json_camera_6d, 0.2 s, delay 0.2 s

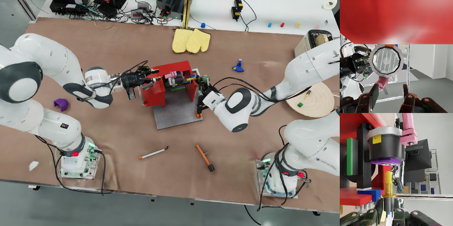R 145 -175 1050, -40 -68 62, -6 -66 -75, 18. L -61 -192 1026, 97 -21 10, -24 -87 44, 40. Camera 1110, 1 -44 -90
{"right": {"position": [0.145, -0.175, 1.050], "rotation": [-0.917, 0.334, -0.219, -0.059, -0.656, -0.753], "gripper": 0.018}, "left": {"position": [-0.061, -0.192, 1.026], "rotation": [0.006, 0.447, 0.894, -0.236, -0.868, 0.436], "gripper": 0.040}}

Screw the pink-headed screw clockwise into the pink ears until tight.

{"right": {"position": [0.144, -0.175, 1.049], "rotation": [-0.917, 0.334, -0.219, -0.059, -0.654, -0.754], "gripper": 0.000}, "left": {"position": [-0.063, -0.193, 1.017], "rotation": [0.194, 0.972, 0.134, -0.130, -0.110, 0.985], "gripper": 0.040}}
